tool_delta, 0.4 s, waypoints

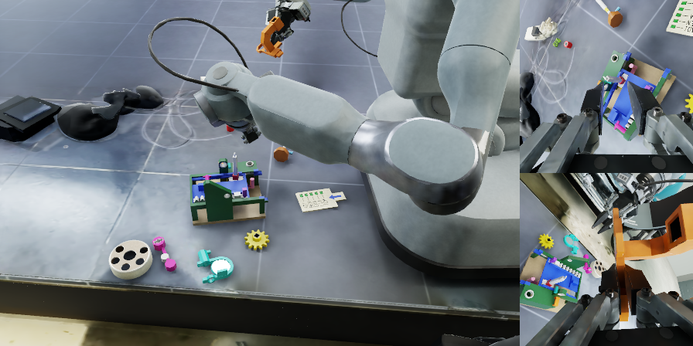R 21 461 1025, -33 37 -87, -53 -83 -15, 8. L -29 578 812, 7 76 65, 52 53 -67, 24. Camera 873, 0 65 76, 100 0 0

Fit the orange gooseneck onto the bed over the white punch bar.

R505480553531481465492 L500500500500500500499
